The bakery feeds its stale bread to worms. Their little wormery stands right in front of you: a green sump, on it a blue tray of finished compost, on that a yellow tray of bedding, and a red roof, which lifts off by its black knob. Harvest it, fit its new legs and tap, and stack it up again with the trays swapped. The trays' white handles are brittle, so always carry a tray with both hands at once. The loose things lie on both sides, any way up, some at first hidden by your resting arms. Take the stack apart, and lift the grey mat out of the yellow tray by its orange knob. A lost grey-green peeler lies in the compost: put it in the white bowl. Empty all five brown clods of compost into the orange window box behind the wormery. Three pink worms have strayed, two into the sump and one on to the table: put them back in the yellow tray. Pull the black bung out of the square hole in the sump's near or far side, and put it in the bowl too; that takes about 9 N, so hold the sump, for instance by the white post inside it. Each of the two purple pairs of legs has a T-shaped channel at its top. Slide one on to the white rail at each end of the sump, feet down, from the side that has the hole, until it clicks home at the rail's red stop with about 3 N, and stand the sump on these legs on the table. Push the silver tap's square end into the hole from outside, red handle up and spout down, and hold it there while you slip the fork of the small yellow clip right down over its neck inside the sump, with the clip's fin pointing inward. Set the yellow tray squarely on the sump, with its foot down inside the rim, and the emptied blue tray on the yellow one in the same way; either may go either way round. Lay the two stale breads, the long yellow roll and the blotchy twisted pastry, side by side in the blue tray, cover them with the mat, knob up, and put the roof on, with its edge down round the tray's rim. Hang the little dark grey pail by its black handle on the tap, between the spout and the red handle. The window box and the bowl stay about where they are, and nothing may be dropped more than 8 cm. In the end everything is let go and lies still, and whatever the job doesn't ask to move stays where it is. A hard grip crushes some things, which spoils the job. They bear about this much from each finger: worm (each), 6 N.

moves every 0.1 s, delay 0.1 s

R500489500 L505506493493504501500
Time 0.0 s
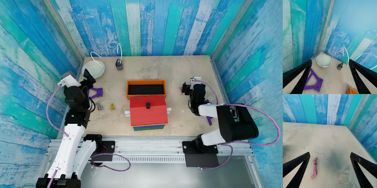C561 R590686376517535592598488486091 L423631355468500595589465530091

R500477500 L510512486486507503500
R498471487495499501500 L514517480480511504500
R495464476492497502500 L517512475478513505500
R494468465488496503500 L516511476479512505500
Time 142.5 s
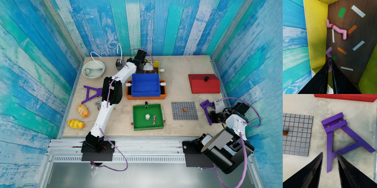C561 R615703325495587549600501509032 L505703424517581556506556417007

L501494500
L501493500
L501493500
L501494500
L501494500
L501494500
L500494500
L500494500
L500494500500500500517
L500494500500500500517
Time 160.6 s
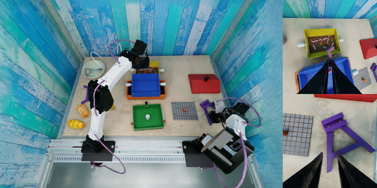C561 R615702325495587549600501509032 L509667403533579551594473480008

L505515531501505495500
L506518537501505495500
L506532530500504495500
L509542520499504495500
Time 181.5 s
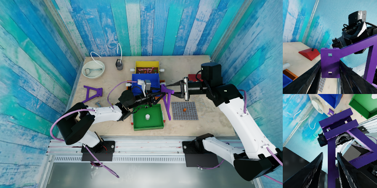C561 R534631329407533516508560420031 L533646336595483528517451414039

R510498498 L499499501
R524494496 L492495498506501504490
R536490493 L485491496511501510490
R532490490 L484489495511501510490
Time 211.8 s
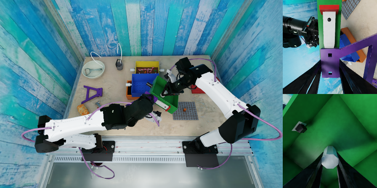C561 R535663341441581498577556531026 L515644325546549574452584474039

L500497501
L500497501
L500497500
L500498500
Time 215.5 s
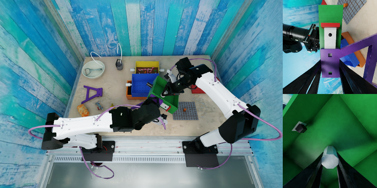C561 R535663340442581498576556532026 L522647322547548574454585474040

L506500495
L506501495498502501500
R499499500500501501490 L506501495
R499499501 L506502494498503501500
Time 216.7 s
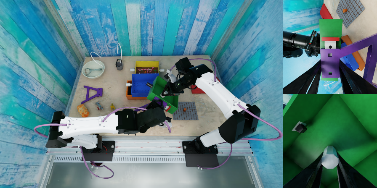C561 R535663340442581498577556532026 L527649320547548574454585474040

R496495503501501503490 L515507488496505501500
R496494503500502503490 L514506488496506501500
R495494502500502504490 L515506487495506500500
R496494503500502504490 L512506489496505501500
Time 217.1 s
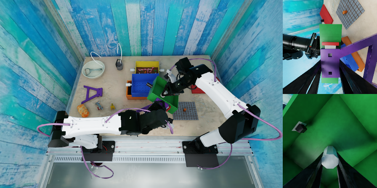C561 R535663340442581498577556532026 L529650318548548573454585474040

R496494503500502503490 L512506489496505501500
R496494503500502503490 L511505490496505501500
R497494503501501503490 L509505490495505500500
R497494503501501503490 L509505490495505500500
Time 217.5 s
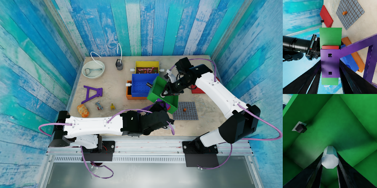C561 R535663340442581498577556531026 L530650318547548574453585475040

R497494503501501503490 L509505490495505500500
R497494503501501503490 L509505490495505500500
R497494503501501503490 L509505490495506500500
R497495503501501503490 L509505490495506500500
R497495503501501503490 L509505490495506501500
R499498501500500501490 L504502496497504500500
R502501499500500500490 L499499501499502500500
R502501499
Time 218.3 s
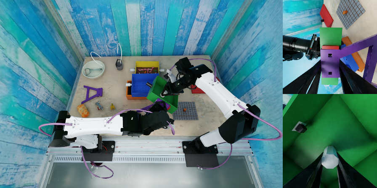C561 R535663341441581498576556532026 L530650318547548574453585475040

R502501499 L501500498498503500500
R502502498 L502500497497503499518
R503502498 L502500497497503499518
R505504498501499497490 L501502497497503500511
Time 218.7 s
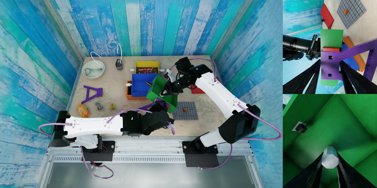C561 R533662341438578498574560530026 L530650319547547575454585475057

R507506498501499495490 L501502496497504500500
R508506499501499495490 L501502496497504501500
R508506499501499495490 L501502496497503501500
R507506499501499495490 L498498492498503501500
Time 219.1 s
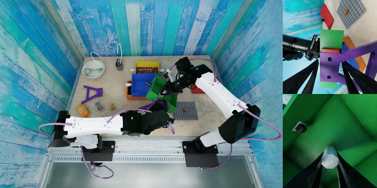C561 R533662341438578498574560531026 L530650319547548574454585475057

R506505499501499496490 L494495488
R506505500501500496490 L488490483
R505504500501500497490 L483485479
R504504500501500497490 L479481477
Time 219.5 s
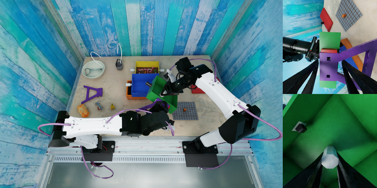C561 R534662340439579498575558531026 L530650314551549571453585474057

R503504499 L476479480501497501500
R502504498506496497490 L478472490495495498500
R502503497512492497490 L480466499489494495500
R501503497517489497490 L481463506484494492500
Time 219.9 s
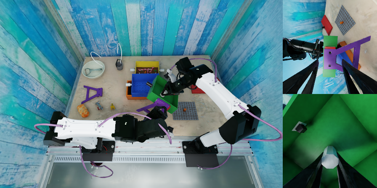C561 R535662340441581500576556533026 L528644308554551567455585471057

R498503498521487497490 L479467509480495491500
R495503502523486498490 L473479514478497492500
R495503505525486498490 L470487515477498492500
R495502507525486498490 L468494517477500492500
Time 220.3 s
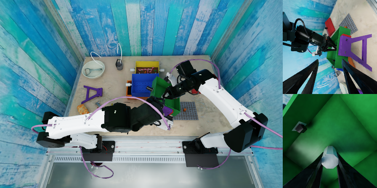C561 R536663337444582507572545553026 L524633314559557558470582450057

R495501509526486498490 L470495515476501490500
R494500510520490499490 L472497513476502489500
R494500512515494500490 L475498511475503489500
R493499513510497501490 L476501509475504489500
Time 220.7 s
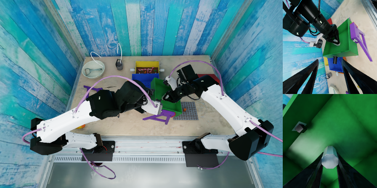C561 R536663336445582514567534567026 L515631323565560547483571432057

R493500512507499501490 L477503508475505488500
R493500510506499501490 L478502507475505488485
R494500510505499501490 L479502505474506487485
R494500509505499501490 L480504503473506487491
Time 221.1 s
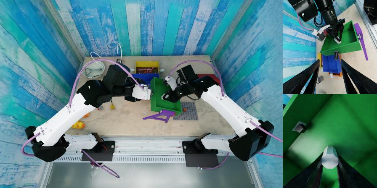C561 R536663337444582516566531569026 L507631332573559535493556418043

R496500507503500501490 L481506504473507487500
R497501505 L484510505472507487500
R498501503 L485513505472507487500
R499502502 L489517500472507486500
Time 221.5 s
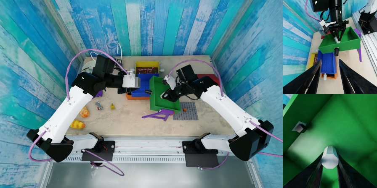C561 R535662338443580519565530570026 L499633340581555521500535406043

R500502501 L492522496473506486500
R500503500 L499528490473506487500
R500503500 L504530489475505488500
R500503500 L507524492479504489500
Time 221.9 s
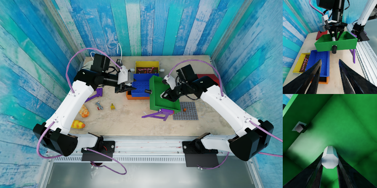C561 R535662339443580519565529570026 L497640340588547506500512401043

R500502500 L505514495486502492500
L506509498491501495500
L507509498494501497500
L508511498495501499500
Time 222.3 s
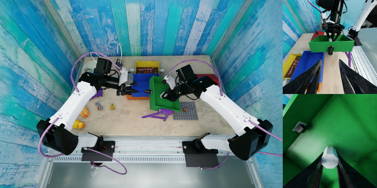C561 R535663339444580519565530570026 L499642340591541502500504400043

L509513497495501500500
L507511497496501500500
L508512497496501501500
L508512497496501501500
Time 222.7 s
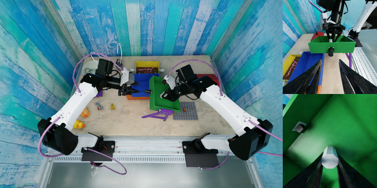C561 R535663339444580519565530570026 L500643340592540502500503400043

L508511497496501501500
L505512498496500502500
L503511498496500502500
L502511498496500503500
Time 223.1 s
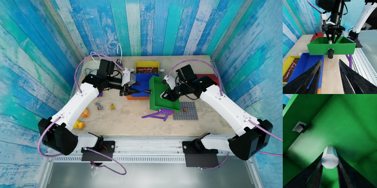C561 R535663339444580519565530570026 L502643339592539501500503400043

L501512498496500503500
L501512498496500503500
L500512498496500503500
L500509499497500503500
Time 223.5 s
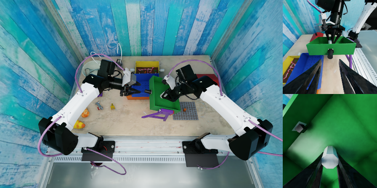C561 R535663339444580519565530570026 L502645339592539500499502400043

L499506499
L499504499
L498502498
L499502498
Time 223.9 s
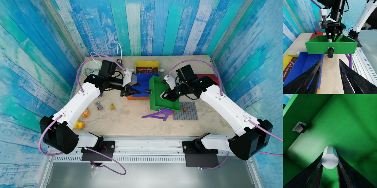C561 R535663339444580519565530570026 L502646340591540500499501400043

L499501498
hold
hold
hold
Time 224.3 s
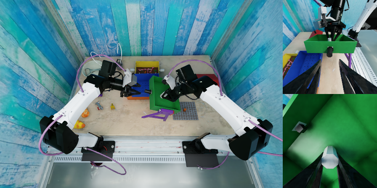C561 R535663339444580519565530570026 L502647339591541499500499400043

hold
hold
L509503500
L516506500501500498500
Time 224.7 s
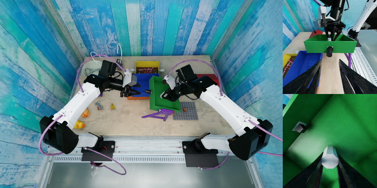C561 R535663339444581518565530570026 L502647339591542499499499400043

L520508501
L517506506502498498500
L515502510503497497500
L513501510503497497500
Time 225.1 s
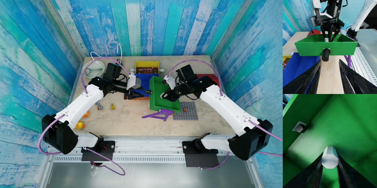C561 R535663339444581518565530570026 L508650337591542497497499400043

L512502509502497497500
L512501509502497497500
L511500508502497497500
L511500508502497497500
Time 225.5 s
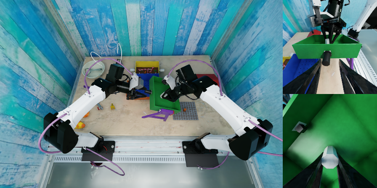C561 R535663339444581518565530570026 L511652337591541497497499400043

L510500508502497497500
L508499508502498498500
L505498507502498498500
L504497507502498498500
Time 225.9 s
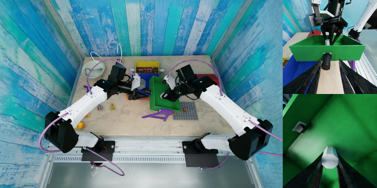C561 R535663339444581518565530570026 L512653337591541497498499400043

L503496507502498497500
L503496506502498497500
L503496506502498497500
L502497505502498498500
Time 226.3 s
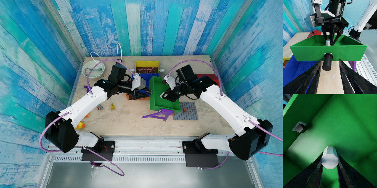C561 R535663339444581518565530570026 L513652338592540499499499400043

L502497504
L501498502
hold
hold
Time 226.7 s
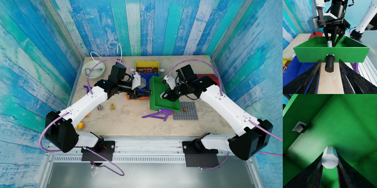C561 R535663339444581518565530570026 L513652339592539500500501400043

hold
L500500499500501500460
L500500499500501500460
L500499499500501500480
